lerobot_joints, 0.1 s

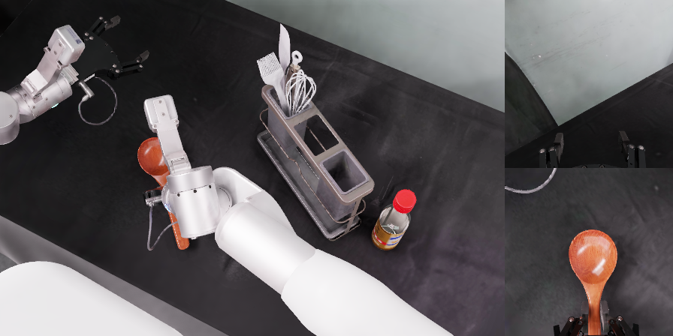R joints 63 -3 -90 -74 102 41 -40, 387 212 42, 27 45 -85, 73 -67 -12, 15. L joints -4 52 12 -81 -30 -10 -13, 561 387 142, 95 -28 -14, -31 -89 -33, 71. Camera 69 -120 1003, 39 21 -89, 47 -88 0
{"right_j1.pos": 62.7, "right_j2.pos": -2.5, "right_j3.pos": -90.0, "right_j4.pos": -73.7, "right_j5.pos": 101.7, "right_j6.pos": 40.9, "right_j7.pos": -40.3, "right_grip.pos": 22, "left_j1.pos": -3.8, "left_j2.pos": 52.0, "left_j3.pos": 12.1, "left_j4.pos": -81.2, "left_j5.pos": -30.0, "left_j6.pos": -10.4, "left_j7.pos": -13.4, "left_grip.pos": 100}

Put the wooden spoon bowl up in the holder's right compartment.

{"right_j1.pos": 60.9, "right_j2.pos": 5.6, "right_j3.pos": -89.8, "right_j4.pos": -87.2, "right_j5.pos": 97.5, "right_j6.pos": 32.8, "right_j7.pos": -44.9, "right_grip.pos": 0, "left_j1.pos": -3.8, "left_j2.pos": 52.0, "left_j3.pos": 12.1, "left_j4.pos": -81.2, "left_j5.pos": -30.0, "left_j6.pos": -10.4, "left_j7.pos": -13.4, "left_grip.pos": 100}
